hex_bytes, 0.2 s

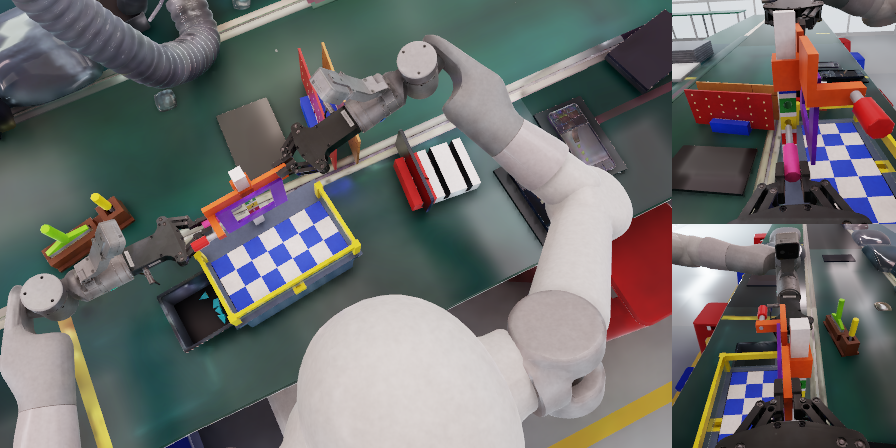R -85 756 323, -82 26 -51, -52 0 85, 7. L -231 854 253, 84 18 51, 52 0 -85, 14. Camera 1037, 0 96 29, 100 0 0

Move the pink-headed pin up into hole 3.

800800800800800800FFF8258037F8800800800FFF
